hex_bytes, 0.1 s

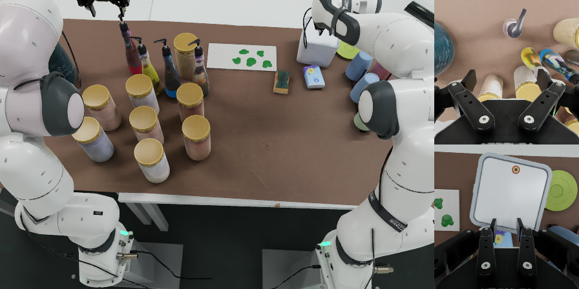R 406 901 915, 1 97 25, 100 -1 -3, 35. L -340 747 827, -1 100 2, 100 1 1, 87. Camera 1077, 0 90 44, 100 0 0

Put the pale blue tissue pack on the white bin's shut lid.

7577EB83180D7D37D26B6800800800800800800004
